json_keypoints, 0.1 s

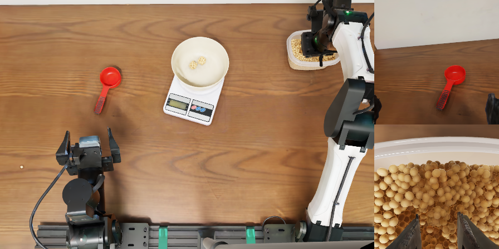R 545 -326 68, 30 -6 -95, 6 -99 8, 28. L 238 289 177, 98 18 -13, 15 -97 -17, 90. Camera 22 43 905, 32 1 -95, 1 -100 -1
{"right": {"points": [508.8, -318.7, 182.0, 543.4, -302.4, 65.8, 546.2, -350.3, 69.8]}, "left": {"points": [120.8, 268.2, 193.3, 246.3, 236.1, 168.1, 229.4, 342.8, 186.9]}}

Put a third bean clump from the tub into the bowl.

{"right": {"points": [510.5, -319.6, 173.5, 544.5, -302.4, 57.1, 547.3, -350.3, 60.9]}, "left": {"points": [120.8, 268.2, 193.2, 246.3, 236.1, 168.1, 229.4, 342.8, 186.9]}}
